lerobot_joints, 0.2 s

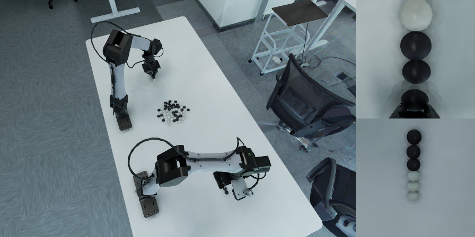R joints -14 113 96 -74 0 75, 359 -322 122, -1 0 -100, -100 0 1, 93. L joints 40 110 68 -48 0 -50, 254 443 19, 0 0 -100, 100 0 0, 14. Camera 88 -423 994, 18 46 -87, 93 -37 0
{"right_j1.pos": -14.5, "right_j2.pos": 112.7, "right_j3.pos": 96.4, "right_j4.pos": -74.3, "right_j5.pos": 0.3, "right_j6.pos": 75.3, "right_grip.pos": 99, "left_j1.pos": 39.9, "left_j2.pos": 109.5, "left_j3.pos": 67.7, "left_j4.pos": -47.7, "left_j5.pos": -0.2, "left_j6.pos": -50.3, "left_grip.pos": 15}

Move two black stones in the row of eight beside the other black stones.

{"right_j1.pos": -14.5, "right_j2.pos": 112.7, "right_j3.pos": 96.4, "right_j4.pos": -74.3, "right_j5.pos": 0.3, "right_j6.pos": 75.3, "right_grip.pos": 100, "left_j1.pos": 39.8, "left_j2.pos": 110.3, "left_j3.pos": 68.3, "left_j4.pos": -48.1, "left_j5.pos": -0.4, "left_j6.pos": -50.4, "left_grip.pos": 12}
